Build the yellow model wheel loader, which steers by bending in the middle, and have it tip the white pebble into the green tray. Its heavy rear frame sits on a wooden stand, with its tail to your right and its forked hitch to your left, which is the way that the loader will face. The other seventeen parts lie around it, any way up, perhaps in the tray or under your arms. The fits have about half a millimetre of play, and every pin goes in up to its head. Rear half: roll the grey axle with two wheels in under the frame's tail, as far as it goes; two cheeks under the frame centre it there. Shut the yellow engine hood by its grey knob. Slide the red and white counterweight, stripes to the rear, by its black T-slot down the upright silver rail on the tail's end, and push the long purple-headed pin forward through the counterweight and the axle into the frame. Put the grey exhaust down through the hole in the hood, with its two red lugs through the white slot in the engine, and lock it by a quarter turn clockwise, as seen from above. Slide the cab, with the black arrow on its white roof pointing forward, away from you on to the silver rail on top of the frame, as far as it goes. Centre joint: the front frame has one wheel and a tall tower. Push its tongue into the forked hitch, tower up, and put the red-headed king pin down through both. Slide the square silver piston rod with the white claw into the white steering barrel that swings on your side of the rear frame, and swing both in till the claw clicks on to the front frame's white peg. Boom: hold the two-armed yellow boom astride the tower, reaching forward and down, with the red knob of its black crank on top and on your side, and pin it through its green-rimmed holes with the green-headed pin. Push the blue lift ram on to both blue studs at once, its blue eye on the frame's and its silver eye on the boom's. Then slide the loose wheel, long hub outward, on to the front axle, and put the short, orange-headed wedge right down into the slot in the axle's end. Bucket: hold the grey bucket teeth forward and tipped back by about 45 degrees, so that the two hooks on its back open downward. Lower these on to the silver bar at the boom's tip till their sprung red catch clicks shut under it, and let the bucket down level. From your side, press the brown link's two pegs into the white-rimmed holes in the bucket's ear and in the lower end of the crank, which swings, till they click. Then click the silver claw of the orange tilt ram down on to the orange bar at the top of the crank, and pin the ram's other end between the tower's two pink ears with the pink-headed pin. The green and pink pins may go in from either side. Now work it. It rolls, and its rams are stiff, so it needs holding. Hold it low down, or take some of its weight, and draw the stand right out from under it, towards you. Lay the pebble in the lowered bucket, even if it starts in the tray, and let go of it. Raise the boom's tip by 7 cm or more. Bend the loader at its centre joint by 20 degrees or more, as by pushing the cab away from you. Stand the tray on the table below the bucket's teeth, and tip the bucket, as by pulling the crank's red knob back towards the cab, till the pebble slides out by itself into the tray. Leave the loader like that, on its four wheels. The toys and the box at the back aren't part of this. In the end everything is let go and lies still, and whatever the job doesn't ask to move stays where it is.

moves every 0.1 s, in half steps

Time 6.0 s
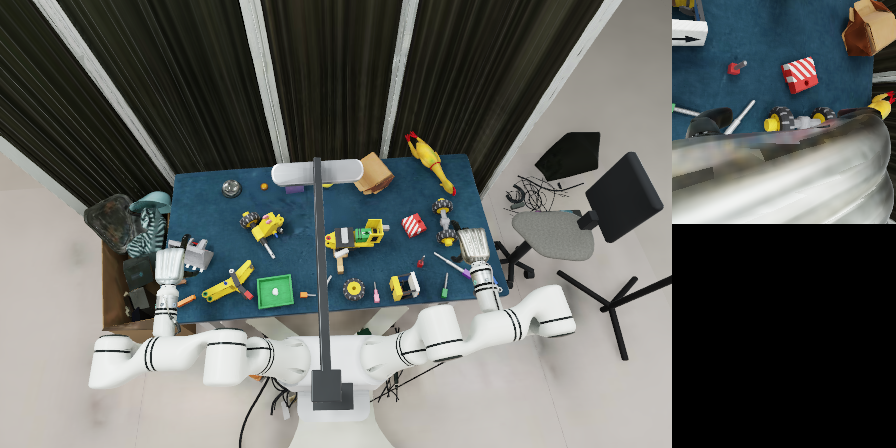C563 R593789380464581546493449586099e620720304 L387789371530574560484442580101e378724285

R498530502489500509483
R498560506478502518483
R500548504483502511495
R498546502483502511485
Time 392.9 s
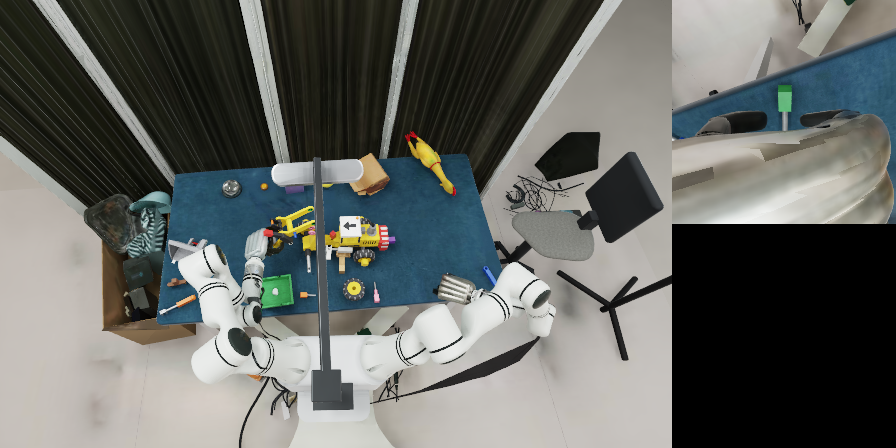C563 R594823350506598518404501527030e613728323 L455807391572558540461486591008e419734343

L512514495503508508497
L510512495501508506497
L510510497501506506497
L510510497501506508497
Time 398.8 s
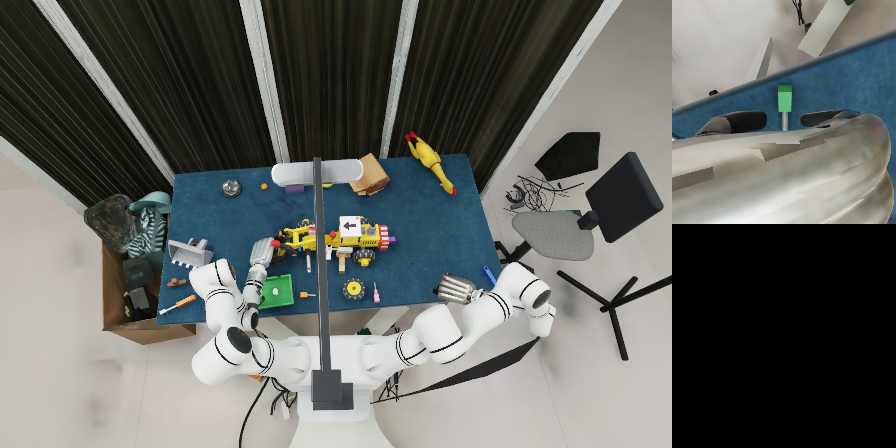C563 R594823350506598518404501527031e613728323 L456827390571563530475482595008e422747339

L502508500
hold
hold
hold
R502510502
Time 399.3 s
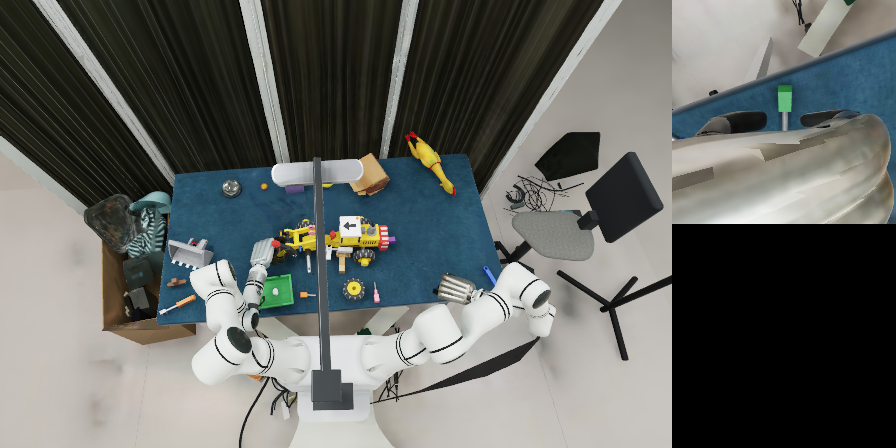C563 R594824350506598518404501527031e613729323 L456827390571563530475482595008e422747339

R502518504
R498520504
R500516504
R502516504
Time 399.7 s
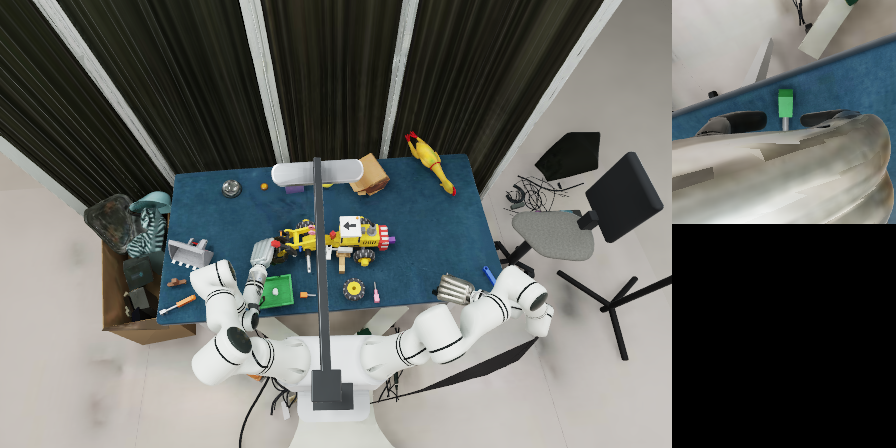C563 R594827350506598518404501527031e613732322 L456828389571563530475482595008e422747339

R500516504500502502500
R498514504
R498508504
R500504504
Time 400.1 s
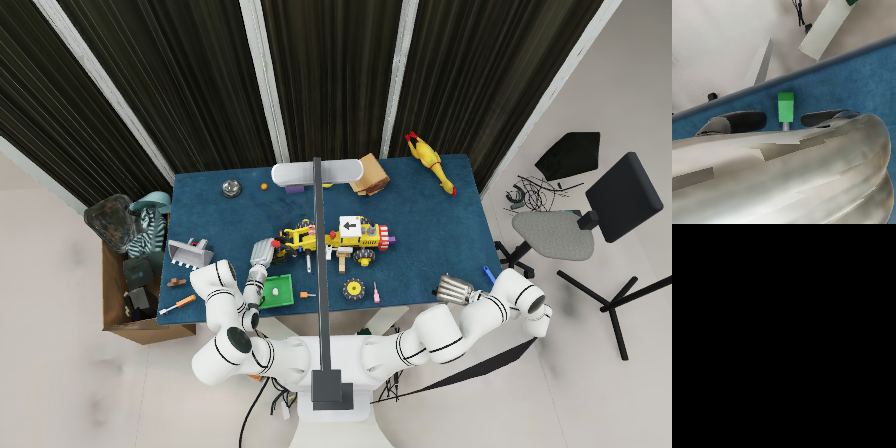C563 R594829351506598518404501528031e612735321 L456828389571563530475482595008e422747339

hold
hold
hold
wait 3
R500506502
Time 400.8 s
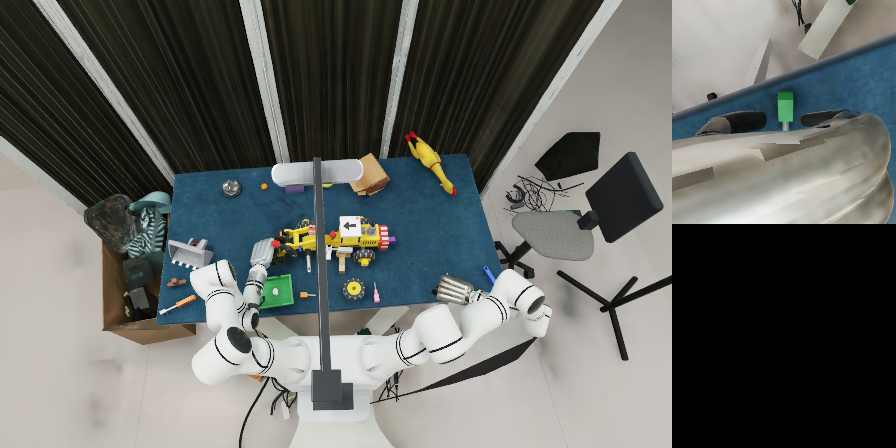C563 R594830351505598518404500528031e612736321 L456828389571563530475483595008e422747339

R500512504
R500514504
R502514504
R502514504
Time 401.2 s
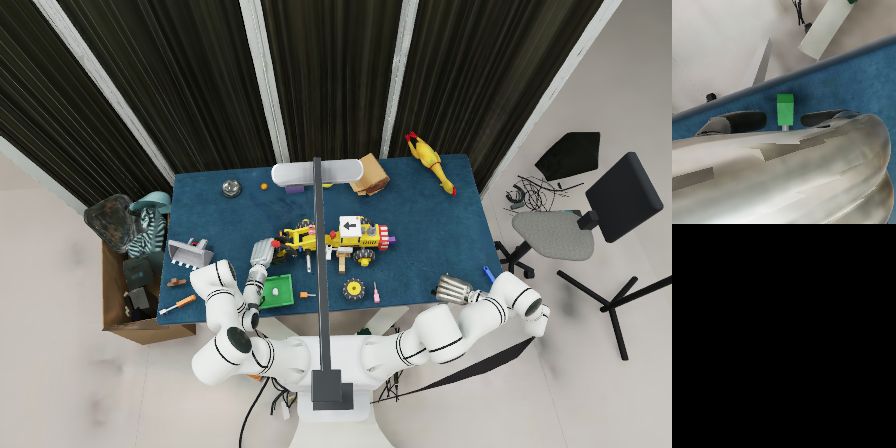C563 R595832352505598518404500528031e612739320 L456828389571563530475483595008e422747339

R500508502
R500508502
R500512502
R500514502
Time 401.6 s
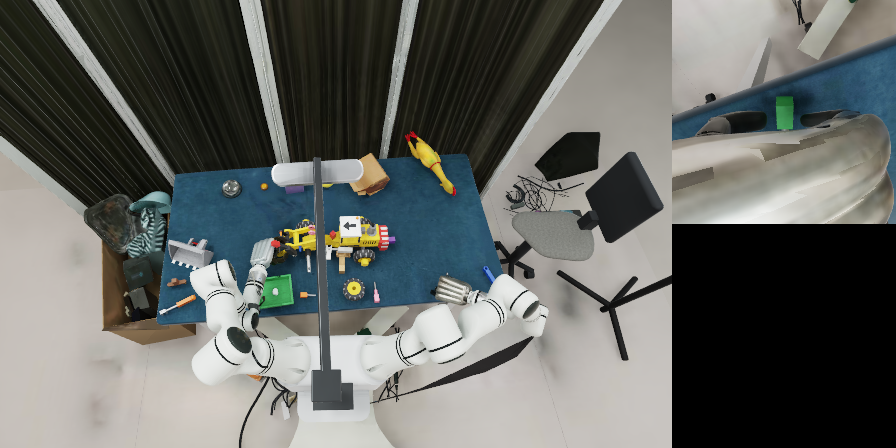C563 R594835352505598518404500528031e611741320 L456828389571563530475483595008e422747339

R500514502
R500512502
R500512502
R500510500
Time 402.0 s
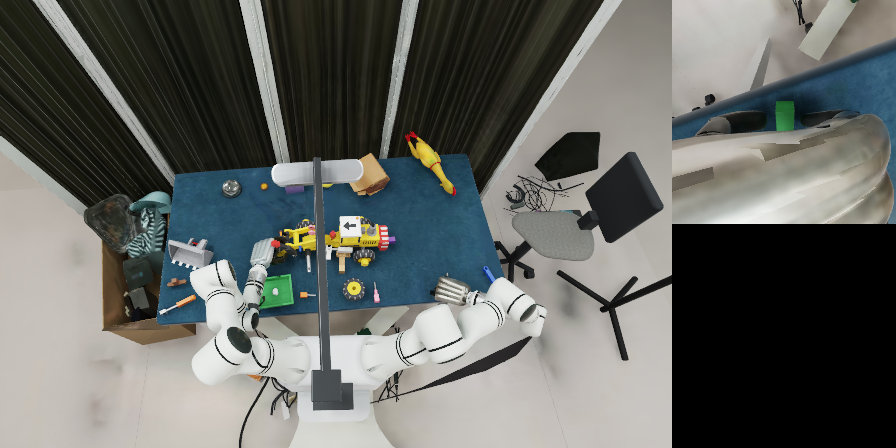C563 R595837353505598518404500528031e611744318 L456828389571563530475483595008e422747339

R500510500
R500510500
R500510500
R500500500
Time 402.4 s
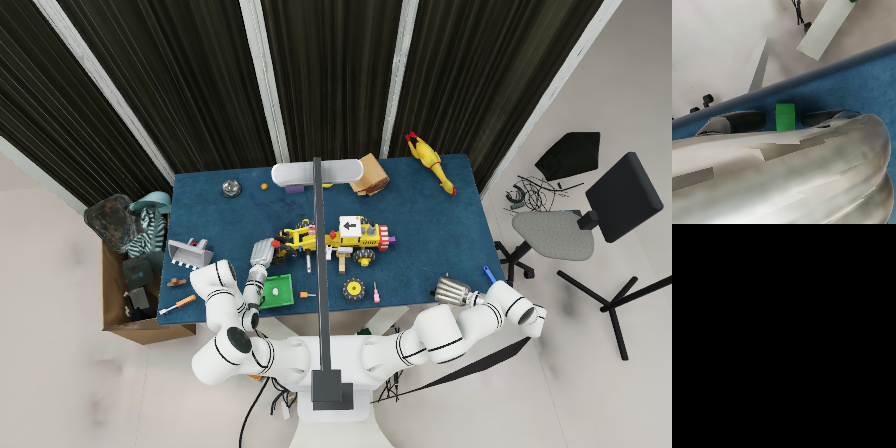C563 R595838353505598519404499528031e610746317 L456828389571563530475483595008e422747339

hold
hold
hold
hold
R502500500500500500493
